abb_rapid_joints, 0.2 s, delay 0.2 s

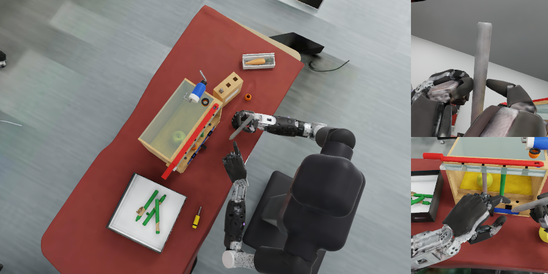R joints -12 -21 11 -93 -41 -32 30, 330 -165 218, 7 75 66, 93 -29 23, 15, tips 19 19 141, 20 60 144, 4 36 87, -12 31 84, -31 30 83. L joints -41 18 -54 -104 -43 28 9, 321 -86 203, 36 -89 -28, 38 -14 92, 36, tips 14 15 141, 13 74 147, 15 37 84, 30 31 80, 47 27 75. Camera 324 192 1409, 10 -21 -97, -91 -42 0
T_ROB_R: MoveAbsJ [-11.9,-20.8,11.3,-93.1,-40.9,-31.7,29.7], vmax, fine, tool0;
T_ROB_R: g_MoveTo 15.2;
T_ROB_R: Set_thumb [19.0,18.6,140.6];
T_ROB_R: Set_index [20.0,60.2,144.2];
T_ROB_R: Set_middle [4.2,36.0,87.4];
T_ROB_R: Set_ring [-12.2,30.9,84.3];
T_ROB_R: Set_little [-30.7,30.2,82.5];
T_ROB_L: MoveAbsJ [-40.7,17.8,-54.4,-103.7,-42.9,27.9,9.0], vmax, fine, tool0;
T_ROB_L: g_MoveTo 36.3;
T_ROB_L: Set_thumb [13.7,14.8,140.6];
T_ROB_L: Set_index [12.9,74.4,146.6];
T_ROB_L: Set_middle [14.5,37.0,84.0];
T_ROB_L: Set_ring [29.7,30.7,79.9];
T_ROB_L: Set_little [46.6,26.9,74.9];

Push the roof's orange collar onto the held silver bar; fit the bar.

T_ROB_R: g_MoveTo 0.0;
T_ROB_R: Set_thumb [19.0,18.5,140.6];
T_ROB_L: MoveAbsJ [-61.7,22.1,-59.1,-99.5,-53.9,24.9,-6.8], vmax, fine, tool0;
T_ROB_L: g_MoveTo 44.1;
T_ROB_L: Set_index [12.9,74.3,146.6];
